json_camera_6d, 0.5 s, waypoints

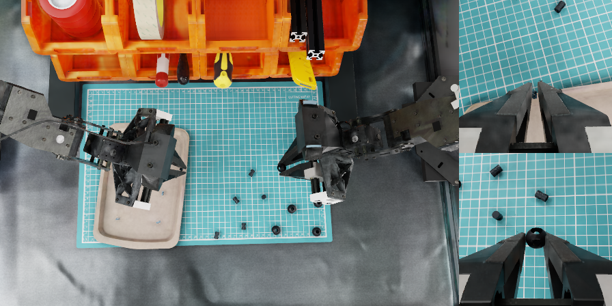R 97 24 757, -68 27 69, -3 -94 33, 13. L -82 26 739, 65 23 72, -22 97 -12, 2. Camera 800, 3 -18 -98
{"right": {"position": [0.097, 0.024, 0.757], "rotation": [-0.736, -0.204, -0.645, -0.032, -0.942, 0.334], "gripper": 0.013}, "left": {"position": [-0.082, 0.026, 0.739], "rotation": [0.729, 0.079, -0.680, -0.217, 0.969, -0.119], "gripper": 0.002}}

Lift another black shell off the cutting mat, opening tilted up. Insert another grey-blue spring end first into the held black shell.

{"right": {"position": [0.065, 0.022, 0.751], "rotation": [-0.524, -0.284, -0.803, -0.003, -0.942, 0.335], "gripper": 0.000}, "left": {"position": [-0.062, 0.026, 0.717], "rotation": [0.505, -0.032, -0.863, -0.154, 0.980, -0.127], "gripper": 0.000}}
